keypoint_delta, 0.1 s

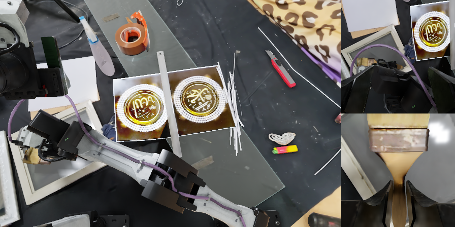R -335 705 144, -63 78 -1, 1 3 100, 21. L -262 396 226, -4 76 65, 100 1 5, 87. Camera 762, 0 93 37, 100 0 0

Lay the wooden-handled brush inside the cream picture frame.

R495526502501503533502501491 L500500500
